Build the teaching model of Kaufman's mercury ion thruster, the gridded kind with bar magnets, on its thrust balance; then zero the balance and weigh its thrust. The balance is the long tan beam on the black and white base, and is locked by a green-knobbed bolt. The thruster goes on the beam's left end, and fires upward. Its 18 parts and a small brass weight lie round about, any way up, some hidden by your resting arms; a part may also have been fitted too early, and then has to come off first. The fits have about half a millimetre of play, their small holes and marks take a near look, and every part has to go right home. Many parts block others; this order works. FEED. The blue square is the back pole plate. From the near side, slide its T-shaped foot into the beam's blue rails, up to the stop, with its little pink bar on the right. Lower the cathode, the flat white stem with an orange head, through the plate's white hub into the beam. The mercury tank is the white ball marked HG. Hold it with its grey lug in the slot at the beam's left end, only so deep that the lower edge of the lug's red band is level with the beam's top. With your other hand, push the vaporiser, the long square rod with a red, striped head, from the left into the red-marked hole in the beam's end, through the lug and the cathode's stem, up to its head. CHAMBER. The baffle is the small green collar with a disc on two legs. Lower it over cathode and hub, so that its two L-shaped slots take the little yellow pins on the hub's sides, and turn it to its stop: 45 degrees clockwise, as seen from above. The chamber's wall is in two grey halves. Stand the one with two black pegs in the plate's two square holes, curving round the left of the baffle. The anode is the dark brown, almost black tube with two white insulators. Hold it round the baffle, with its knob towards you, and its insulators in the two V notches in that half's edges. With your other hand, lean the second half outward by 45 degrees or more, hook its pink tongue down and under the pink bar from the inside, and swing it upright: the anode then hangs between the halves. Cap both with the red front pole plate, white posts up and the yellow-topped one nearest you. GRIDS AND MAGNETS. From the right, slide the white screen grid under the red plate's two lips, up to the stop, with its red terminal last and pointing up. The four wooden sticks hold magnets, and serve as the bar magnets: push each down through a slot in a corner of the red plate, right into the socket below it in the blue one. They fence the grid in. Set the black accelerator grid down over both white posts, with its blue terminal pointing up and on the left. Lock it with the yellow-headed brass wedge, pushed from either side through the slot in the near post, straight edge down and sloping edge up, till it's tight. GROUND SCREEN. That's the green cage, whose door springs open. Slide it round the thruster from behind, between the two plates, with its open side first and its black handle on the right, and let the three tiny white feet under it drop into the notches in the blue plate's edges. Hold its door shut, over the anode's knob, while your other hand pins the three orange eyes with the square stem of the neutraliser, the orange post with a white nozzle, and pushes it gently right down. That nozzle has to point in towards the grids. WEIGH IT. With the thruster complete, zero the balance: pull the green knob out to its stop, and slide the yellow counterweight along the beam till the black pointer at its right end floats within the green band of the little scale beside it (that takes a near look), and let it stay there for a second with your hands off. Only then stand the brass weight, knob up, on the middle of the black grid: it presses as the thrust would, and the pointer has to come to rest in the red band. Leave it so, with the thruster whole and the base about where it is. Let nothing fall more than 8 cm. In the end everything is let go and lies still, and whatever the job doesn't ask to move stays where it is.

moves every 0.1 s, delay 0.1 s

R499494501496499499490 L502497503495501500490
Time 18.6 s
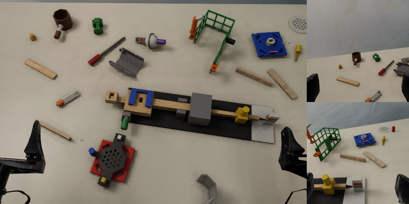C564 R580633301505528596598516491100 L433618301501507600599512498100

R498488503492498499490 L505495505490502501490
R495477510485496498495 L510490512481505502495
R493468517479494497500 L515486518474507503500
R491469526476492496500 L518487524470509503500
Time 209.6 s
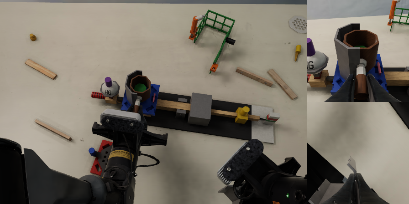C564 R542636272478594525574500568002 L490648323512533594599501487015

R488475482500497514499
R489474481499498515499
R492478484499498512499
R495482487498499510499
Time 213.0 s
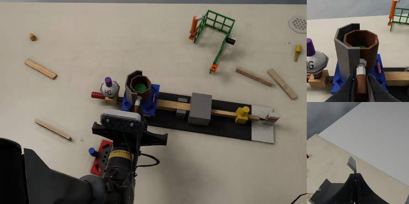C564 R618581287569548553557508418002 L490648323512533594599501487015

R505503534499484500499
R495512556499472504499
R484517566499467506499
R478521567499467507499
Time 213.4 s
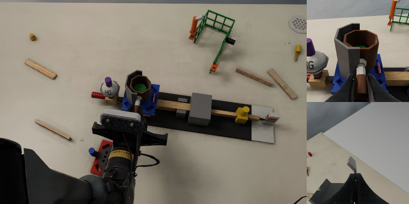C564 R619582296560550562570506428002 L490648323512533594599501487015

R472523564499468508499
R468524562499469508499
R462524558499470508499
R458524555500471508499
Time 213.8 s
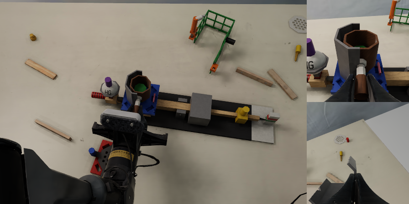C564 R608590316529557577591510459002 L490648323512533594599501487015

R454524551500472508499
R451524548500473508499
R448525543500474508499
R446525539500475509499
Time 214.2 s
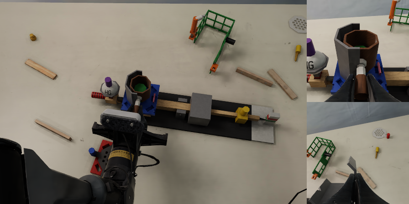C564 R592598331497560580598518491002 L490648323512533594599501487015

R443526534500477509499
R441526530500478509499
R440527525499479508499
R440528522499480508499
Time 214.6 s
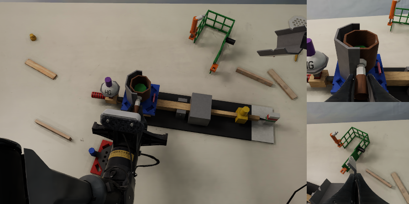C564 R571606341469560573595526519002 L490648323512533594599501487015

R439529517498481508499
R438531513498482508499
R438532508497483507499
R439533504497484506499
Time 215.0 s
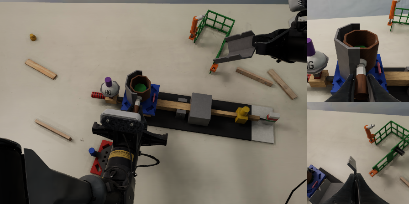C564 R550616345447559561585534541002 L490648323512533594599501487015

R440535499497485505499
R441536496496486505499
R443538491496487504499
R445539488495488504499
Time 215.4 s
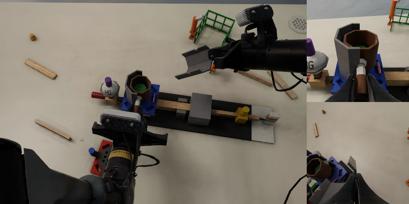C564 R529626343433558547573539556002 L490648323512533594599501487015

R454536487496490504499
R462533488497492504499
R476526492498496505499
R488520497499499507499
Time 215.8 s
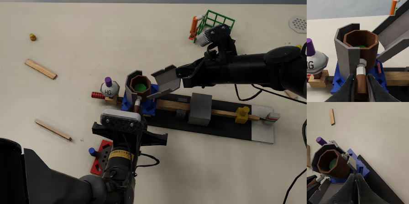C564 R513637338426557535563544564002 L490648323512533594599501487015

R496514501499501507499
R498510500500501506499
R499506500499501504499
R500504499499501503499
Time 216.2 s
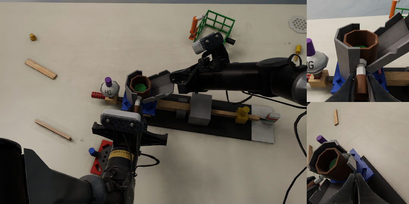C564 R511641338423553535561546565002 L490648323512533594599501487015

R501504499498501502499
R501504498498501502499
R501504499498501502499
R501504499498501502499
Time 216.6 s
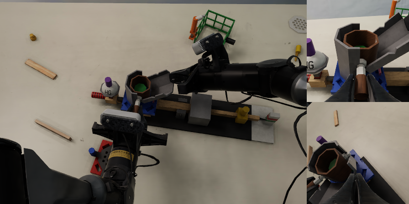C564 R511641338422552535560546565002 L490648323512533594599501487015

R501503499
hold
hold
hold
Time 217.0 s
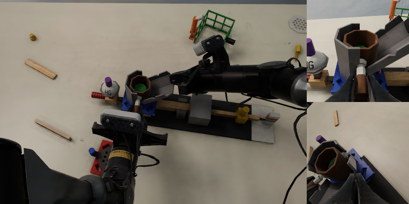C564 R511642338422552535560548564002 L490648323512533594599501487015

hold
R499501499499501501499
R498502499
R498503499
R497504499
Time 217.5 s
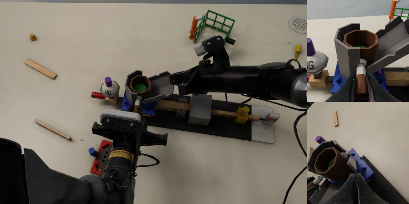C564 R511642338422551535561549563002 L490648323512533594599501487015

R497503499
R497501499
R498501499
R498501499
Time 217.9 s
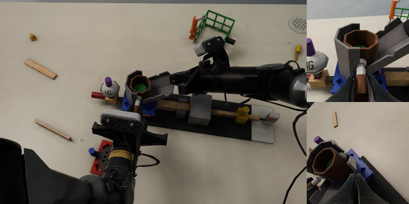C564 R511643338422551536561549562002 L490648323512533594599501487015

R498501499
R498501499
hold
hold
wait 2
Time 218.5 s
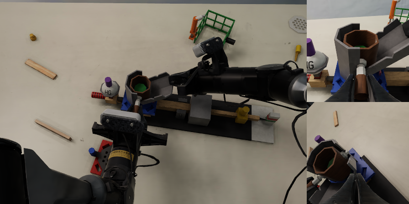C564 R510643338422551535561549562002 L490648323512533594599501487015

hold
R500501501
R500502501
R502504501
R503504502
R502504500
R501503497
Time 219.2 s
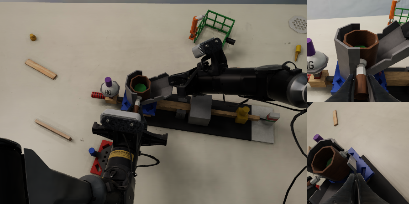C564 R510644338422551535560549563002 L490648323512533594599501487015

R501502496
R500502496
R502503497
R503503499
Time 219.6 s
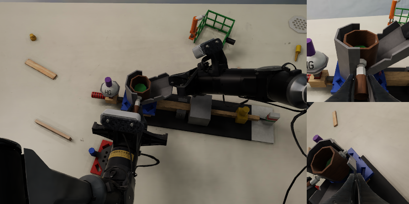C564 R510644338422551536561549562002 L490648323512533594599501487015

R503503499
R502503498
R502503498
R502503498
R502503499
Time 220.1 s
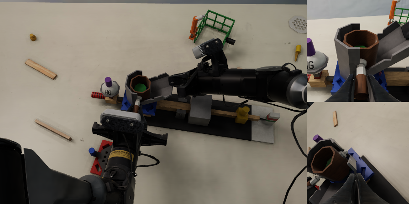C564 R510644338422551536560549563002 L490648323512533594599501487015

R502503499
R501502499
R501502499
R501502499
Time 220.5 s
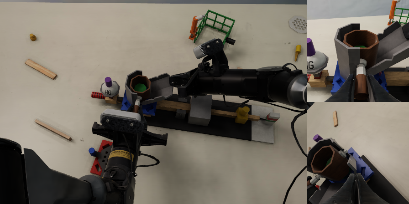C564 R511644338421551536560550562002 L490648323512533594599501487015

R501502499
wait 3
R501501498
R501501498
R501501497
R501501498
R501501500
hold
hold
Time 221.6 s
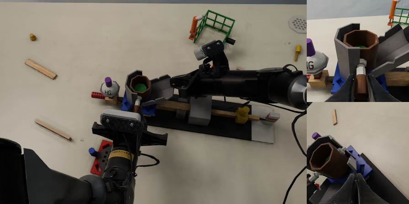C564 R511645337422551535561550562002 L490648323512533594599501487015

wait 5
R498498500
R497498500500500498499
R496498500499500496499
R495497501499500494499
R495497502499500492499
R495497502499500492499
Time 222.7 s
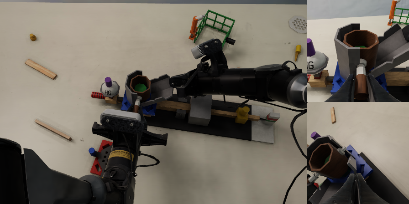C564 R511645337424555535562548562002 L490648323512533594599501487015

R496496502499501492499
R496496502499501493499 L500500501
R496497502499501493499
R496497502500501493499 L499500501
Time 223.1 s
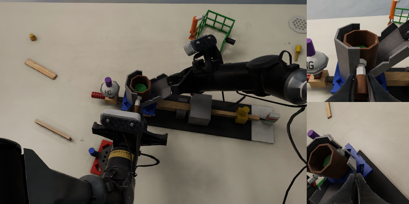C564 R509644338428561533566544561002 L490648323512533594599501487015

R496497502500501493499
R496497502500501494499
R497497502500501494499
R497497502500501494499
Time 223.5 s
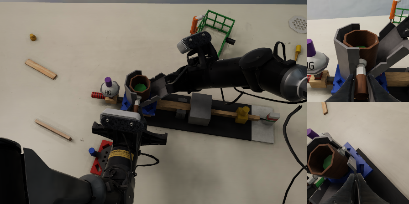C564 R508644338433566533569540561002 L490648323512533594599501487015

R496497502500501494499
R496497502499501494499
R496497501499500494499
R496497501499500495499
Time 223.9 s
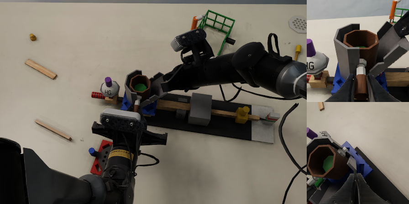C564 R508643338437571532571536561002 L490648323512533594599501487015

R496497501499501495499
R495498501499501495499
R495498502499500495499
R495498501499500495499
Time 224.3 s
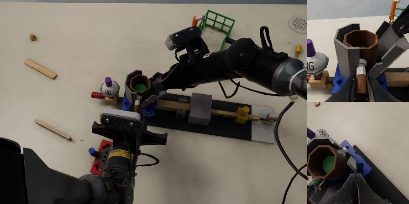C564 R507643338442575532573531560002 L490648323512533594599501487015

R494498501499500494499
R494498501499500494499
R493498501498500494499
R493498501498500493499
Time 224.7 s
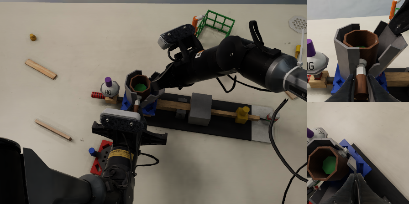C564 R506642338447579531575526561002 L490648323512533594599501487015

R493498501498500493499
R493498501498501493499
R492498501498500492499
R492498501498500491499
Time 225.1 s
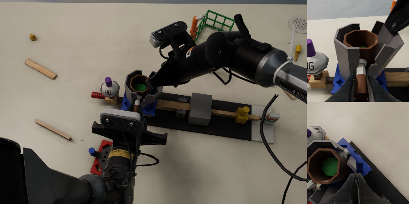C564 R504642338454584530577521560002 L490648323512533594599501487015

R491499501497501489499
R491499501497501489499
R491499502497501488499
R491499501497501488499
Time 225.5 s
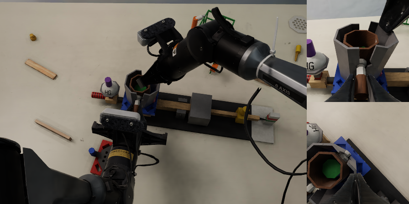C564 R502642339465589528579512560002 L490648323512533594599501487015

R493499501498501490499
R494499501499501493499
R494500500498501492499
R492500500498501490499
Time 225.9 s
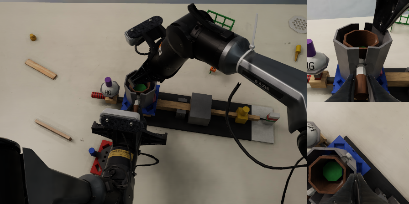C564 R500641339475593526580504560002 L490648323512533594599501487015

R494500500498501493499
R497500500499502496499
R497500499
R497500499
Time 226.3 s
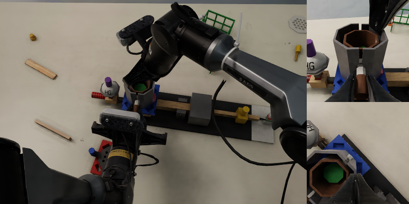C564 R499642339482595526580499560002 L490648323512533594599501487015

R497500499
R497499499
R498499499
hold
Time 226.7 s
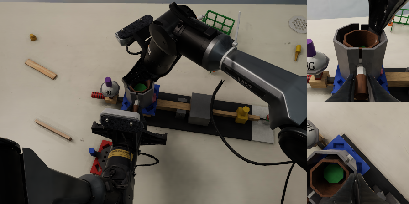C564 R499642339483595525580498560002 L490648323512533594599501487015

hold
hold
L501501500499499500490
L501501500498499501490
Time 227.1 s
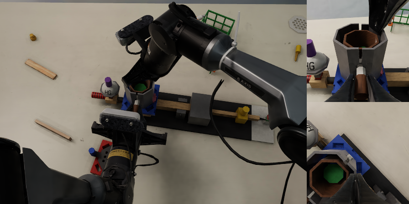C564 R499642339484595525580498560002 L490648323512533594599501487015

R500499501 L500501500498500501517
R502498502 L501501500498500500517
R501498502500500500514 L501499493498500500512
R500498501500500500508 L500494486
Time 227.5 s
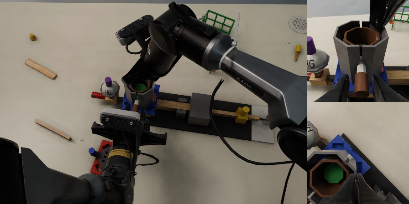C564 R499642339484595525581498559004 L490649323512535593599501487029

R501490498 L498490478
R501479496 L496489472
R501471495 L493489474
R502466494503499502500 L492490478
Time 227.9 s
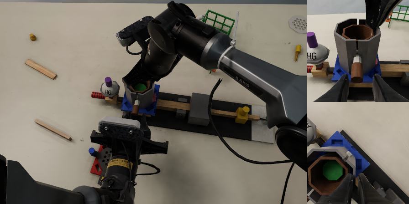C564 R500641338486596523581498559009 L490646316512537592599500487030

R502471497503499503500 L494492487
R500479499503499503500 L495495494
R499486500503499502500 L496497498
R499488500502499502500 L497497499
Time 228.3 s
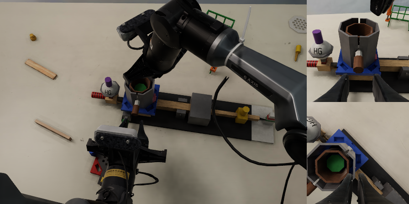C564 R501636337485596524581498558009 L489645312511537592599500488030

R499488501502499502500 L498497499
R499488501503499502500 L498497499
R498490501502499502500 L498498499
R499493501
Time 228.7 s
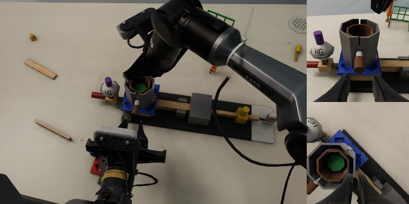C564 R501634337485596524581498558009 L489644312511536593599500488030

R499497501
hold
hold
hold
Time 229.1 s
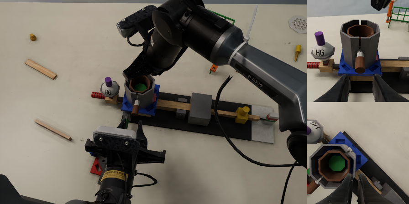C564 R501633338484595525581498559008 L489644312511535593599501488030

R508505496496500503540
R517509493491501505540
R530516486484504511540
R538521481479506516540
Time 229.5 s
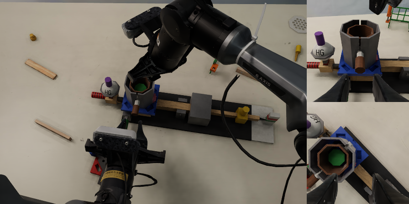C564 R504634336481596520581504559049 L489644312511535593599501488030

R540518477479509523534 L500499506499500500540
R537513477481512527517 L501497512497500500540
R532506481486517530500 L503494521494500501540
R529501486490521531500 L507491527492501501521
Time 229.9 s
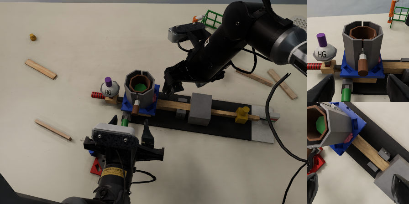C564 R518639328459591500582537544090 L488643314510537593599501489070

R529497493495525531500 L511489531491502501508
R530495498498528530500 L512488533491503501500
R533495503502531526500 L512491532492503501500
R535495506503532523500 L512494529494503500500
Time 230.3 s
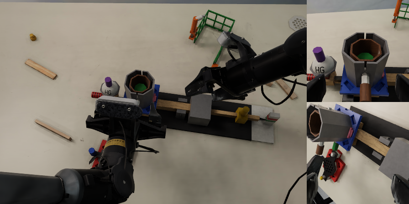C564 R528638324432573509573566518090 L489640324509546589599502489084

R530497506504527517500 L510501526496502500500
R525499505503522512500 L509506523498502499500
R515500504502513507500 L509510522
R508501502501507503500 L509512521
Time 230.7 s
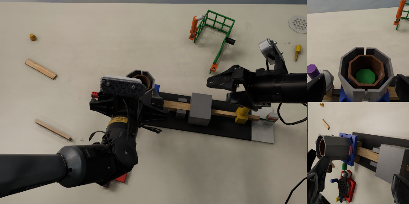C564 R537636327426558532562578501090 L490641332509549587599502488084

R503502501500503501500 L509510517
R502503499 L508507514
R502504499 L507504509
R501504499 L506503506
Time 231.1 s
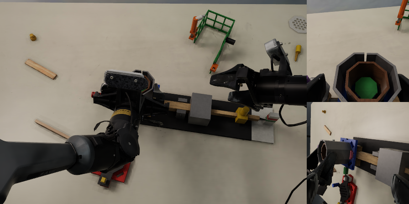C564 R538635327426557535561579500090 L491643337509549587599503488084

R501503499 L505502504
R501502500 L505502503
L505502503
L505501503
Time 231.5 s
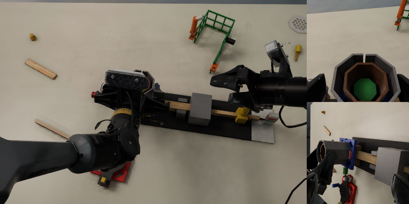C564 R538636327426557536561579499090 L491644337510549587599502487084

L504501502
L502501501
L501500501
hold
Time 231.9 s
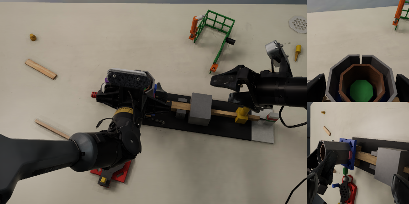C564 R538636327426557536561579499090 L492644337511549586599501486084

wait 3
L501501499500500500495
L502501499500500501495
L502500499500500500495
L500500499500500500495
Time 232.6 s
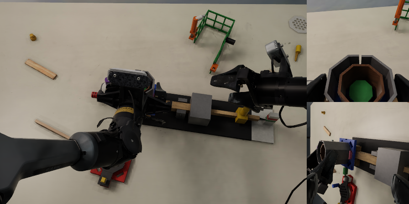C564 R538636327426557536561579499090 L493644338511550586599501486080

L500500499500500500495
L500500499500500500495
L500500499500500500495
L500500499500500500495
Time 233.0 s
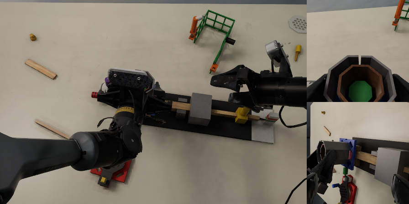C564 R538636327426557536561579499090 L493644338511550586599501486073

L500500499500500500495
L500500499500500501495
L500500499500500500495
hold
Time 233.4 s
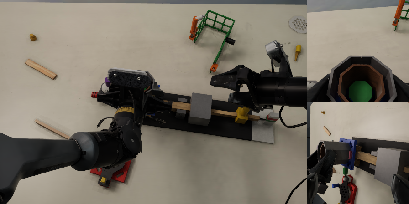C564 R538636327426557536561579499090 L493644338511550586599501487066

hold
hold
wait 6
L500500500500500501520
L500500500500500501520
